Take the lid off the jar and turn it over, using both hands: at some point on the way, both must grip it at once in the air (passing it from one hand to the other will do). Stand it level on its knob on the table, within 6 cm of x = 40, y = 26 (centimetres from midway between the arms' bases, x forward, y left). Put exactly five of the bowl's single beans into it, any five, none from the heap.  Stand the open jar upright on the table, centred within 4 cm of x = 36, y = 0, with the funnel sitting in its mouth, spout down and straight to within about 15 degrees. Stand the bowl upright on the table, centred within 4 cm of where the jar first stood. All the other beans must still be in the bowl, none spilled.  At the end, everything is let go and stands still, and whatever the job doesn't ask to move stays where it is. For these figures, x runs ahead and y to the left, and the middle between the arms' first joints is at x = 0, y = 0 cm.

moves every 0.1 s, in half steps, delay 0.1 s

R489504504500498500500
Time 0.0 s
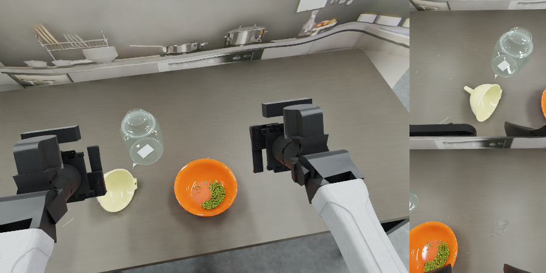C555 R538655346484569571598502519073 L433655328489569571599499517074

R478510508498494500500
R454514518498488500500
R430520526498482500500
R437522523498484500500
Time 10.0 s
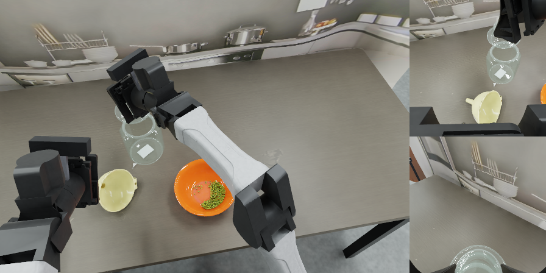C555 R450651385432541561567498575059 L435650327491556582599511503039

R508476487476498508490 L511510496510530534500
R510494475465496514490 L511510496512532537500
R511500473460494521490 L511510498512532537500
R510500475457496527490 L513514496510532536500
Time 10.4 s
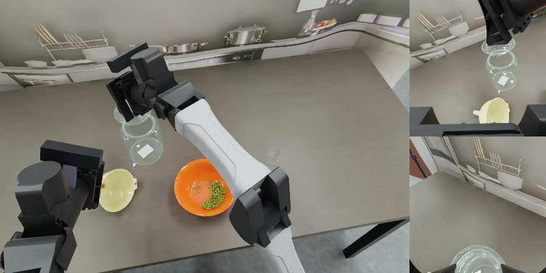C555 R451649381432549554566509575059 L435647328493545589596528493039

R507492473454496528490 L514512498510532536500
R502488468452494530490 L516512499510534536500
R498484465454494532490 L516512501510534536500
R498482463453494534490 L518512501512534537500
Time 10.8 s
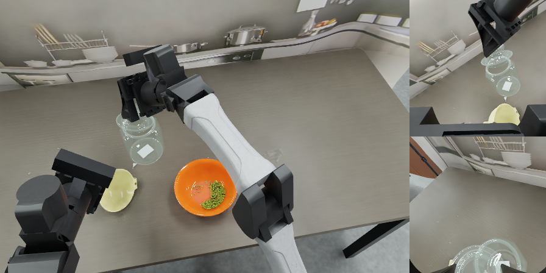C555 R453651377426553542564534569059 L437645329500534594587546484039

R501486460450494532490 L516514501512534535500
R506490456448492531490 L516514501512534535500
R506488454446492531490 L514512500512532535500
R508484453446492529490 L514512502512532537500
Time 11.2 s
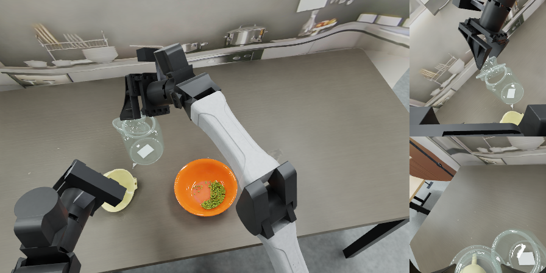C555 R453651372418550528556558559059 L439642330511524597575562477039

R508468453450494532490 L514512502512532537500
R509462451451494534490 L514512502514532537500
R511458447447494533490 L516510503514534537500
R516444444447492535490 L518510503514534537500
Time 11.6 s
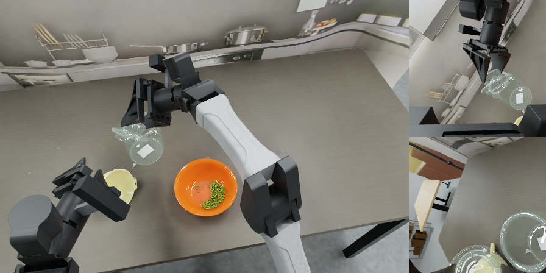C555 R452655368412545515547578541059 L441639331521516596559577474039

R516432444449492536490 L518508503516536537500
R518430442449492536490 L518510503516536537500
R520434447454492532490 L520512502514536537500
R521442449455492527490 L524514502514536535500
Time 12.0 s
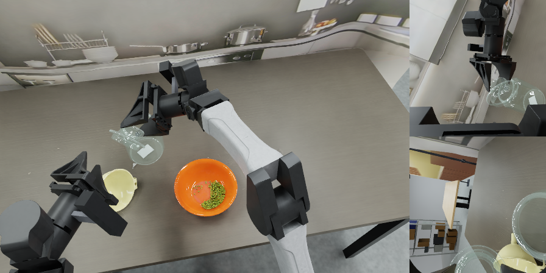C555 R452653363406533505533592522059 L442634331534508594540589478039

R521448451455492525490 L527516509516538535500
R522452453455494523490 L530518513516538535500
R524454457460494519490 L529528519508528526500
R523456463467494514490 L525530521501518516500
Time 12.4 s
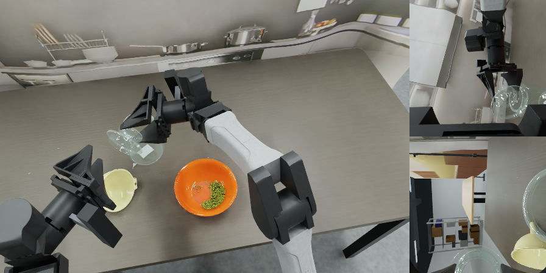C555 R452651359402521498521598505059 L445630333548504587520597484039

R524456470474496512490 L517528521500512510500
R523456474480496509490 L515522521499508506500
R523458476484496507490 L515520521499506506500
R522460478488498508490 L515516521497506504500
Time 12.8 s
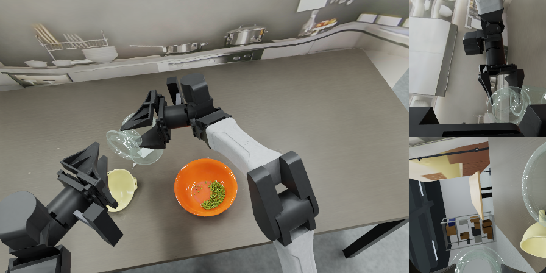C555 R452650356401516495517598491059 L447632336552505585514598486039

R522462481494498509490 L507512516
R522464481493498507490 L505508517
R522464481493498507490 L505504517
R521466483497498506490 L505506515
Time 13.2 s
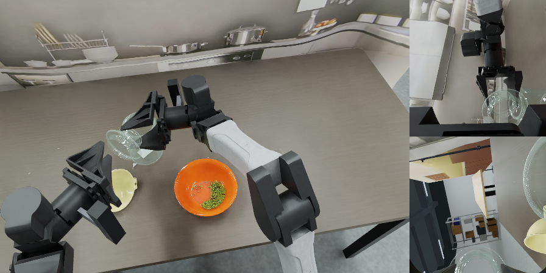C555 R453649355401513494514598487059 L449633337554506584512598485039

R521466483 L502508511
R521464485 L500506510
R519466485 L500506510
R519466485 L500506510
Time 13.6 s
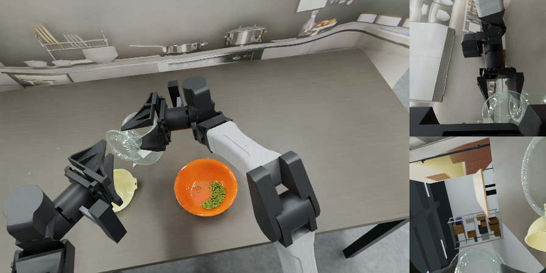C555 R453649355401513493514598485059 L449633338555506583512598485039

R516468489 L499506508
R509480494 L497502504
R505496497
R500508500
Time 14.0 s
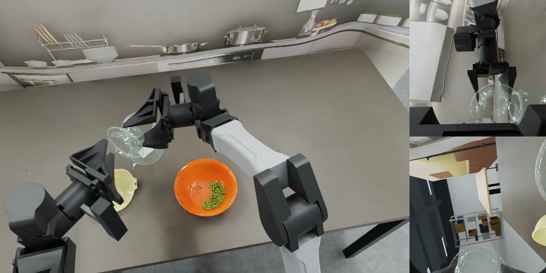C555 R455643353401511493512599487059 L449634339555507583512598484039

R500510502
R500506502
R500504502
R500504502
R498504502
R500504502
R500504502
R500504502
R500504502 L505504509
R500504502 L509506518500498500500
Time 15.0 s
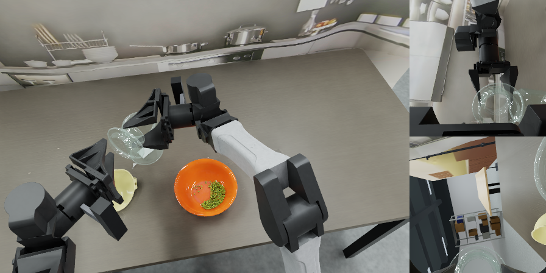C555 R455644353401511493512598487059 L449634339555507583512598484039

R500504502 L512506526
R498504502 L508504526500494498500
R498504502 L504502523500494498500
R500504502 L503502519500494498500
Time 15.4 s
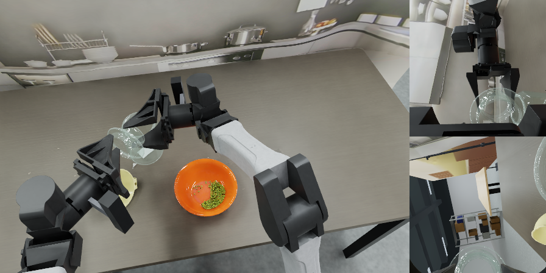C555 R455644353401511493512598487059 L452635343555507583511598485039

R500504502 L500500514
R500504502 L502500513
R500504502 L502500514500496498500
L505502515
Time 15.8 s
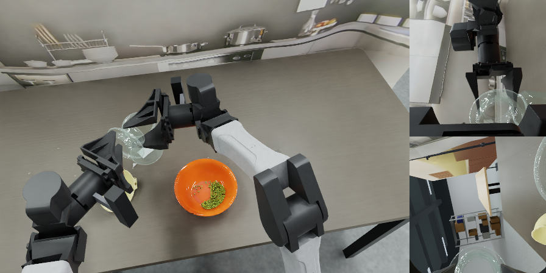C555 R455644353401511493512598487059 L452635345553506584511598486039

R500504502 L504504513
L501502508
R500504502 L499498504
hold
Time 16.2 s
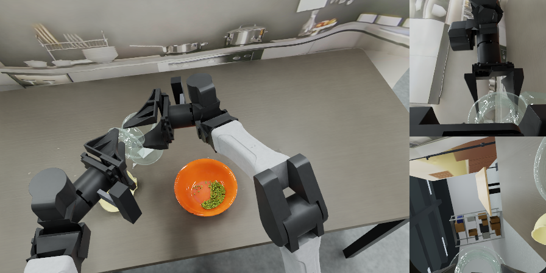C555 R455644353401511493512598487059 L453636347553507585511598486039

hold
hold
hold
hold
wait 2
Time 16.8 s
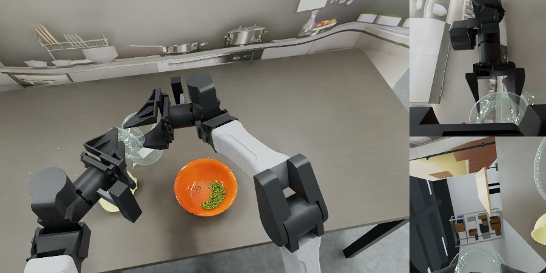C555 R455644353401511493512598487059 L453636347552506585511598486039

hold
L500502500498498500461
L500500500500498500461
L498500500500498500476
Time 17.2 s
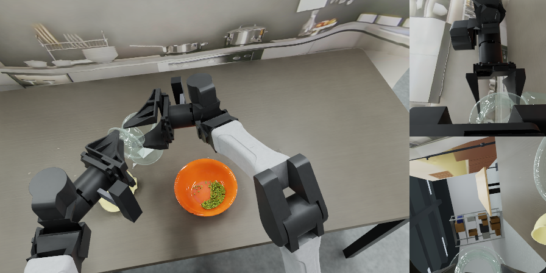C555 R455644353401511493512598487059 L453635347552506585512598486014

hold
hold
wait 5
R500500502500500500516
R498500500500500500516
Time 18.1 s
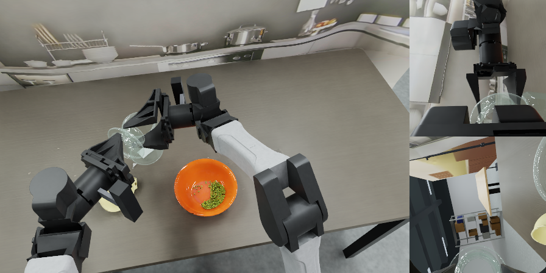C555 R455644353401511493512598487059 L453635347552506585512598486003

R498500500500500500515
hold
hold
hold
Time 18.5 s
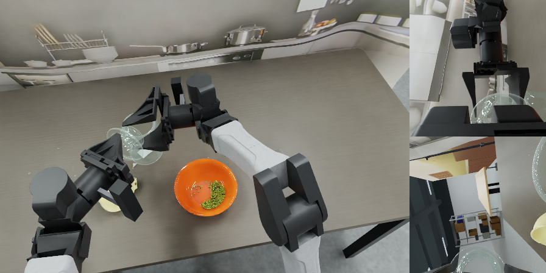C555 R455644353401511493512598486074 L453636347551506586513598485003

hold
L504500499
R509496497
R519492495
R541476499506500501500 L497490485504500501498
R561460501512500500500 L493482470506500501498
R571450502525496498500 L485468471504498501498
R567440500541490497500 L474456477502496500498
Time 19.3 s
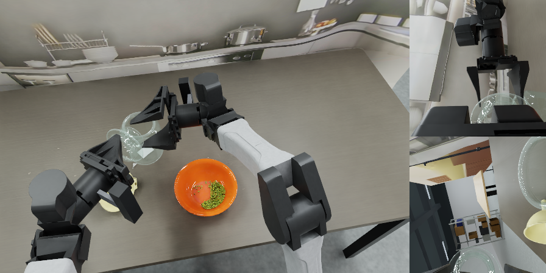C555 R461646356401515495515597482074 L453635346551506586512598486003

R553452489554484491500 L461472493490488498498
R540470479563482487500 L455478502482484499498
R535498472568480482500 L452482508476480498498
R533518475569480478500 L445488513472476497498
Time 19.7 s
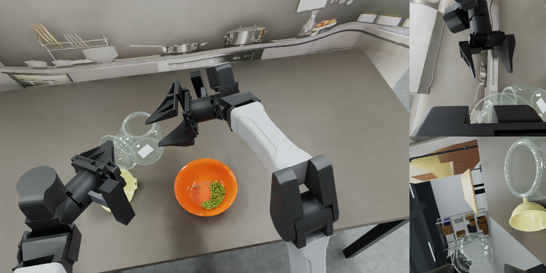C555 R470645354404527491528595489074 L448637343547517586516595472003

R535526484570482474500 L440498518470472497498
R536532490568484469500 L436512519468470498498
R540534493565484467500 L434518517466470498498
R540528491563484464500 L434518517464470496498
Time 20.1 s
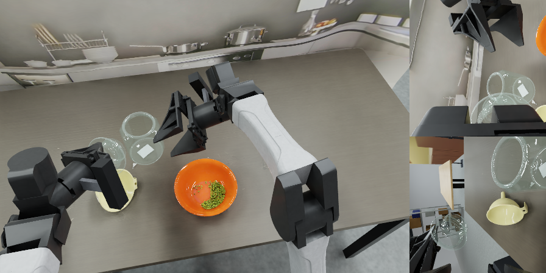C555 R476652349411545490543589512074 L441641344537536585521586454003

R538516491565482465500 L434516519466470496498
R540506491563482464500 L436516519466470496498
R537502484561482466500 L436520515464470498498
R534510480555482465500 L437522513464470498498
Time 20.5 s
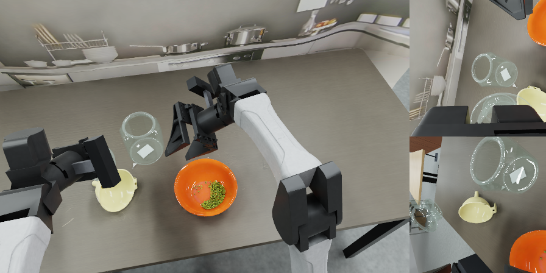C555 R483659349422563497558573536074 L433647345528556578530572438003

R534518478549484462500 L437528511466470498498
R535522484547484462500 L437534509464470498498
R537520486547486462500 L438548503462470497498
R539516489549486462500 L438556503460470497498
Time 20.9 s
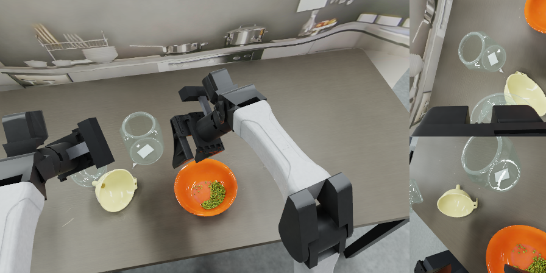C555 R488664346435576506566552555074 L426653345520572566540555427003

R539512489547486464500 L439564499460470497498
R537510488545486463500 L441568498460472497498
R528502491533490473500 L456548498472478499498
R524500490529492477500 L458550495474478499498
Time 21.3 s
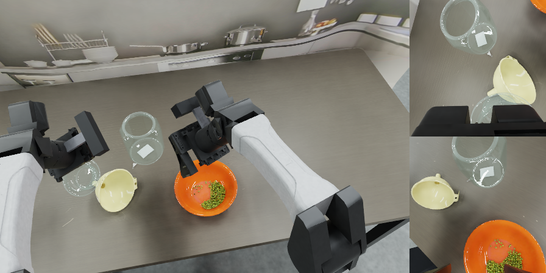C555 R493669345449584519569527567074 L419665344515586549550536421003

R522498492528492479500 L457554490472476499498
R517494487523492484500 L461548491476478498498
R515492486521492485500 L455560490472476499498
R514492488521492487500 L453566490468476498498
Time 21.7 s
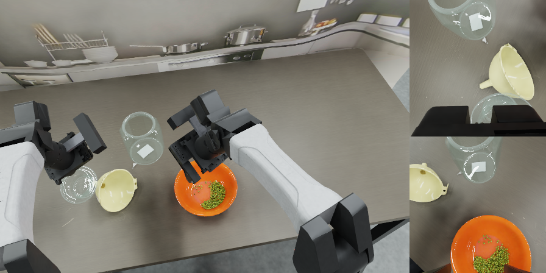C555 R497671345458587527569512571074 L415673342513592537558523422003

R512490488518492489500 L456556494474478499498
R506488487514494492500 L459560491473478501498
R504486489511494494500 L464556487475478502498
R502484488511494496500 L465552490477480502498
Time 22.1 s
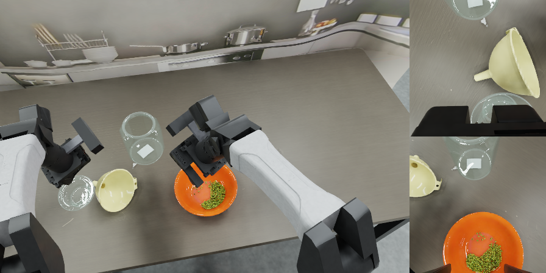C555 R499673344463587531568503573074 L410683341512596524564511424003

R500484488509494497500 L469540490482484501498
R497482485508494501500 L475534492487488502498
R496482487508496501500 L480530497492490501498
R495482485506496503500 L484530497494492501498
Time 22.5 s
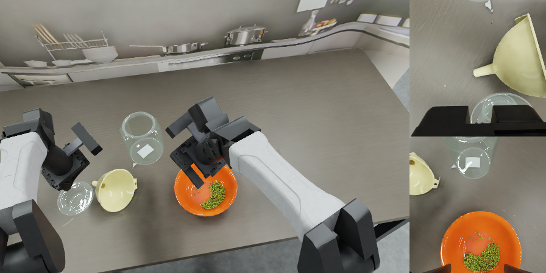C555 R499673344464587532568501573074 L407689340511598516568505427003

R494482487506496503500 L486534498494492501498
R496484489504496503500 L487528496494494501498
R497492493 L490532490492494501498
R499500496 L490536488492494499498
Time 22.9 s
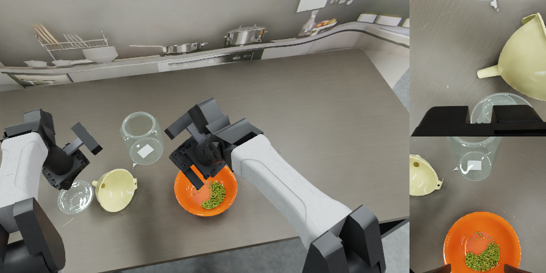C555 R499671343463586534567499574074 L407690341510598517569506428003

L492542486492494499498
L493544483490494498498
L495538483488494498498
L493530484490494498498
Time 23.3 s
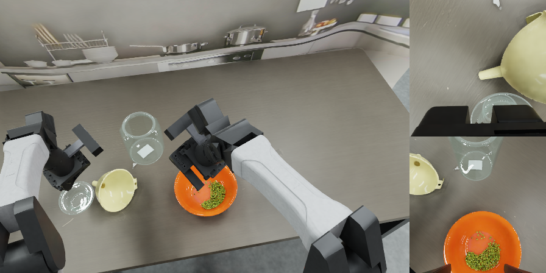C555 R499671343463586534567499575074 L406693342509598518569506428003

L493526484490494498498
L493524484492496499498
L492524486492496499498
L493524484492496499498
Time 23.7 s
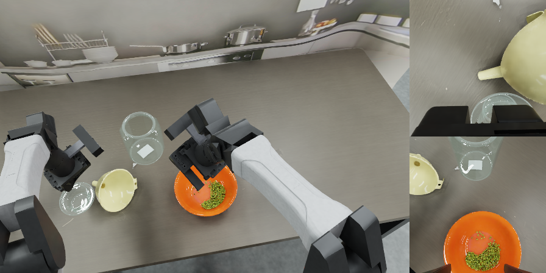C555 R499671343463586534567499575074 L406694342510598517570506428003

L494520487492496499498
L497514491494496499498
L499506496
hold
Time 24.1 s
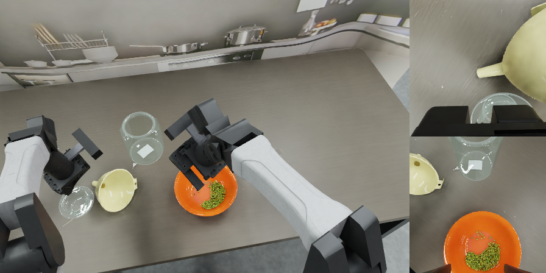C555 R499671343463586534567499575074 L405696340510598514571503430003

hold
hold
R513494496502502500500 L500498498500500500514
R526490490 L500498500500500500509
R552482493506504503500 L500498500500500500507
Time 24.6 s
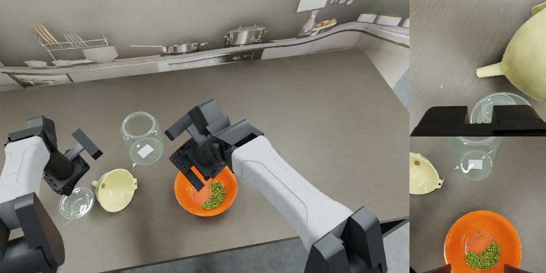C555 R499671342463586534566499575074 L405697340510599514571503430010

R573474499507504505500 L500498500500500500495
R562480505505504505500
R563482509505502505500 L498484510504500503500
R568488508503500505500 L495472517508500503500
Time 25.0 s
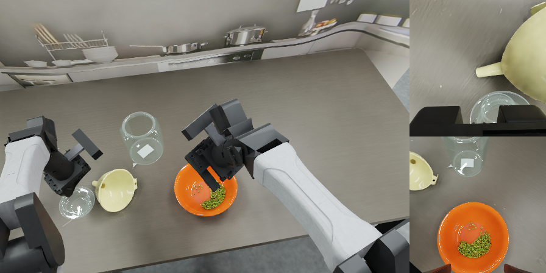C555 R508667341462584539568497573074 L405697339510599513571502430011

R574488509503502505500 L492464525511500504500
R578482510505500505500 L493448529513502504500
R578482510505498507500 L495436526513502504500
R578484510503498507500 L495432528513502506500
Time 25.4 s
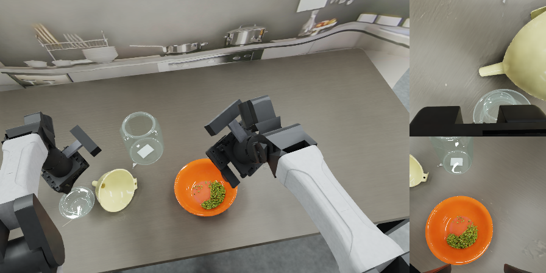C555 R520664343461582542570497571074 L405693341509598515571504430011

R578486508503496507500 L504430523513504504500
R578486506503496507500 L513428517511506504500
R582482508505494507500 L520428512509508504500
R559484508505494505500 L518434515511508504500
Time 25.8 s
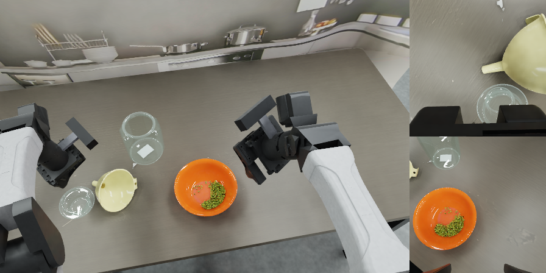C555 R534662344460581543572498570074 L405686341509598516571505430011

R557478510509492506500 L532436514509514504500
R565472511509494508500 L547438508508520503500
R581466512511496508500 L560434506506524503500
R564466519513494506500 L547436510509522504500
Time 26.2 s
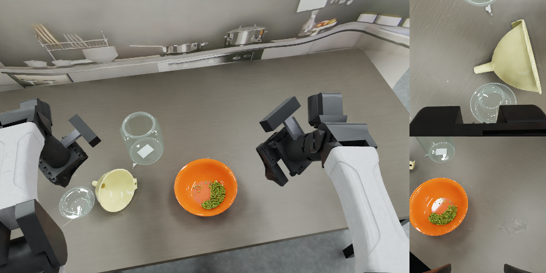C555 R546662343458580542572501570074 L409682340511599511569501427011

R557468520513492506500 L556432514513528506500
R560474517511494508500 L569430512513534506500
R562478517509496508500 L573432511513536504500
R551480519509496506500 L581434512515538505500
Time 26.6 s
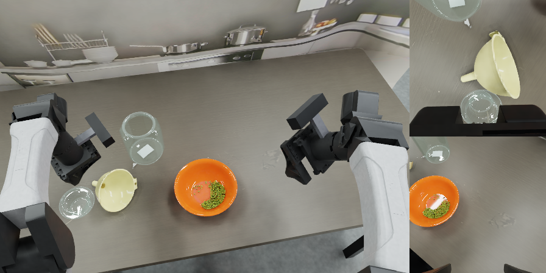C555 R556658343455577545571500570074 L418678340512599508560499420011

R541480519509496504500 L581436512515540505500
R531482520509496504500 L572442507513536504500
R523484518508498503500 L576448509516538503500
R513488517 L579450512518540503500
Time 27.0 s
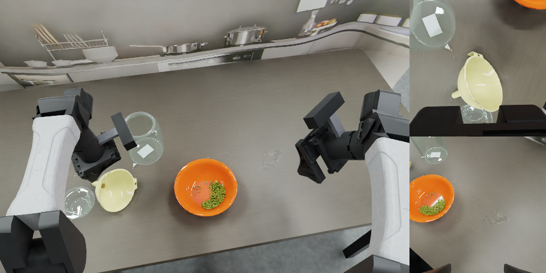C555 R561657343453575546570499571074 L430674340512599506545500411011

R512490514 L569454510516536503500
R512490512 L577464512514538502500
R512492512 L581470512514540502500
R512492512 L571472513514536502500
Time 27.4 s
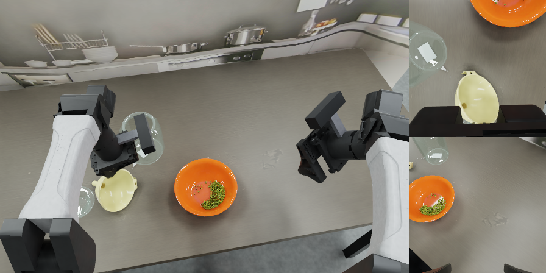C555 R561656344452575547569499572074 L441671342513599507530503405011

R510494510 L577476512512538502500
R505496507 L579482512510538502500
R504498503 L571482511510534502500
L577490514508538501500
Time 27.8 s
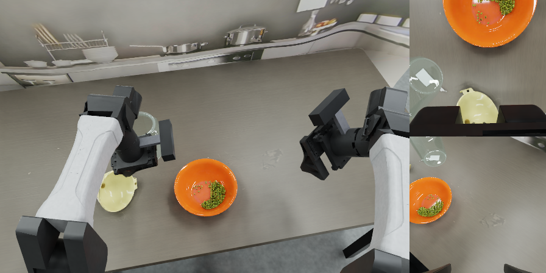C555 R563656345452574548570499571074 L453671342513599506513504401011

L580498518508538501500
L574502519506536501500
L580514518504538503500
L584522517502540502500
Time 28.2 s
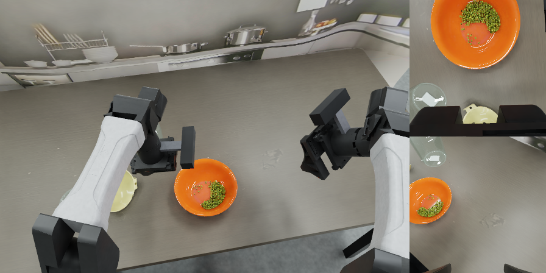C555 R563655345452574548570499571074 L464672343513599505497506400011

L587522515502540502500
L591522516502542502500
L591522514504544501500
L587522511504542501500
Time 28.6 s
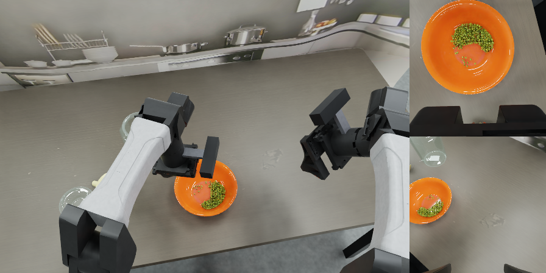C555 R563655345452574548570499571074 L476676344513599501479504402011

L583528511502540502500
L575528513502534500500
L565530511500530500500
L547518508502522500500
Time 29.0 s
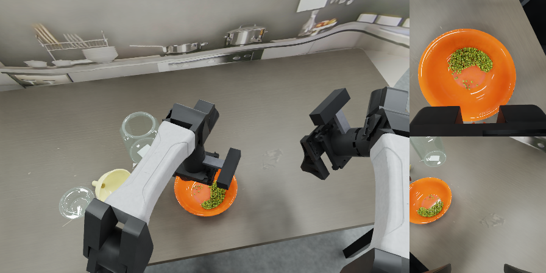C555 R563655345452574548570499571074 L487681344511599498463502407011

L537518507502518500500
L532518506500514500500
L531522508500512500500
L529524507500510500500
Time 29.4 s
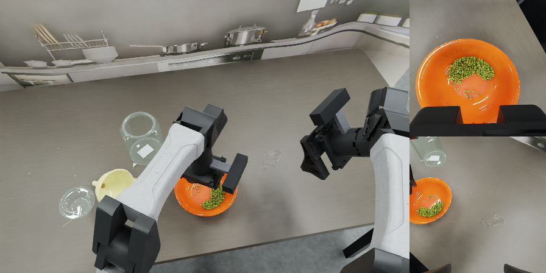C555 R563655345452574548570499571074 L491685345510599495458500409011

L527516507502510498500
L527512509504510499500
L525514506502508498500
L526520505502508498500
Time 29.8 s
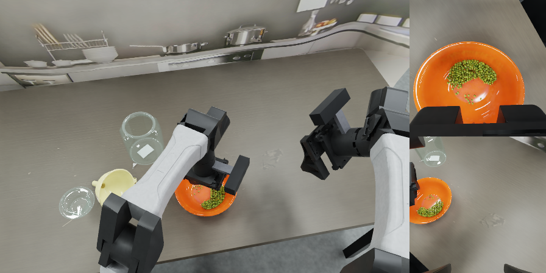C555 R563655345452574548570499571074 L492687345510599494457499410011

L526522505502508498500
L520518500500508498500
L517516493498508500500
L515514495498508500500
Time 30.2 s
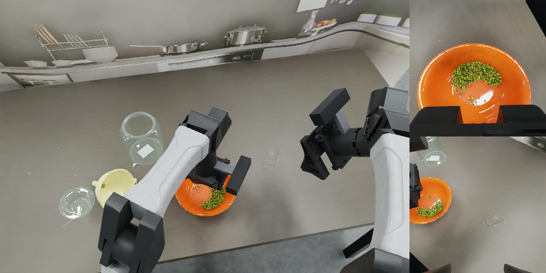C555 R563655345452574548570499571074 L493689346510599496457501410011

L517512497498508500500
L517512495498508500500
L517512497500508500500
L515510497500506500500
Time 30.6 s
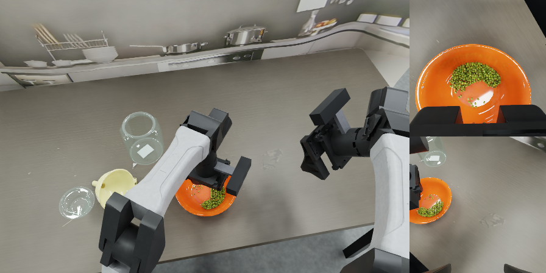C555 R563655345452574548570499571074 L494689346510599496456501410011

L509508497
L502506498
L500504500
hold
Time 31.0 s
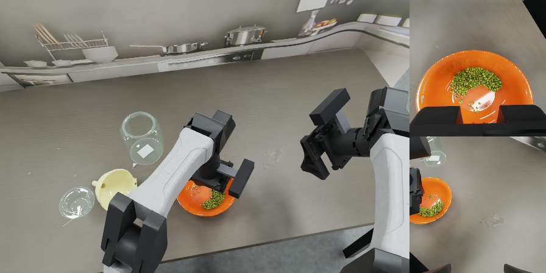C555 R563655345452574548570499571074 L495690346510599495454501411011

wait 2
L501514496500502502500
L500528490499504504500
L500538490501506506500
L501530496505506507500
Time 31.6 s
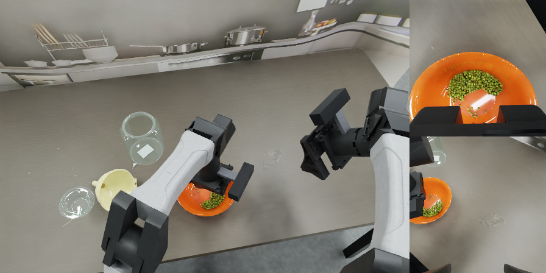C555 R563655345452574548570499571074 L495695345509599494453499412011

L502518502507506505500
L499510504507504505500
L497504504508502503500
L497502504508502503500
